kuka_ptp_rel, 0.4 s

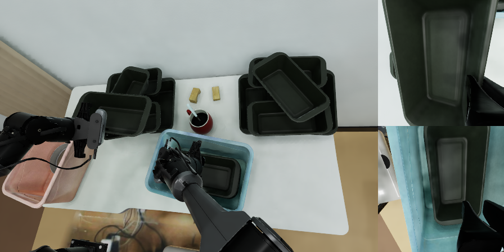R joints 46 108 -68 -13 48 -26, 273 -53 199, 14 -2 -99, 97 -19 14, 22. L joints -13 89 -72 -2 57 86, 354 204 329, 29 -12 -95, -94 14 -31, 7. Camera 145 -218 880, 35 27 -90, 7 -96 -26

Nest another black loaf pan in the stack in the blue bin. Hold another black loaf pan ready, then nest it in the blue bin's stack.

R: PTP_REL {A1 -7.53, A2 -1.45, A3 -3.73, A4 -0.26, A5 3.04, A6 -1.90}
R: GRIP(22.4)
L: GRIP(0.0)
